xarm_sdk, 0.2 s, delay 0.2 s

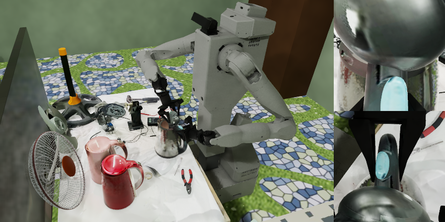R 363 163 272, -26 38 -89, 84 54 -2, 85. L 340 195 195, 49 -83 -26, -86 -52 3, 30. Camera 793 1271 1131, -27 -78 -56, -94 33 0
right.set_servo_cartesian([363.4, 162.9, 271.8, -178.7, -27.4, 121.8])
right.set_gripper_position(799)
left.set_servo_cartesian([340.2, 195.0, 195.3, 173.7, -74.9, -52.9])
left.set_gripper_position(287)

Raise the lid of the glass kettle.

right.set_servo_cartesian([362.0, 166.5, 273.7, -179.7, -27.3, 122.4])
right.set_gripper_position(850)
left.set_servo_cartesian([340.3, 193.9, 194.7, 174.2, -74.8, -53.4])
left.set_gripper_position(614)
